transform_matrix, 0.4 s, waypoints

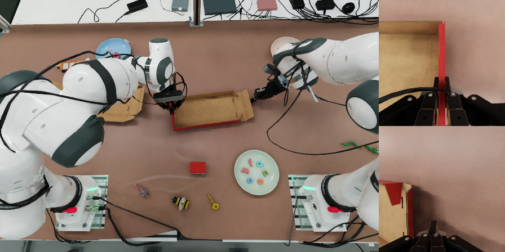R 442 -285 21, -9 55 -83, 13 -82 -56, 0. L 373 129 48, -42 -5 -91, -13 99 1, 10. Camera -12 26 938, 33 2 -94, -1 -100 -2
right matrix: 0.987 0.127 -0.094 0.442 0.158 -0.822 0.547 -0.285 -0.008 -0.555 -0.832 0.021; gripper: 0.000
left matrix: -0.897 -0.135 -0.422 0.373 -0.128 0.991 -0.045 0.129 0.424 0.013 -0.906 0.048; gripper: 0.010

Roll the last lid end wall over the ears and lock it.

right matrix: 0.988 0.125 -0.093 0.437 0.155 -0.820 0.551 -0.266 -0.007 -0.558 -0.830 0.023
left gripper: 0.000
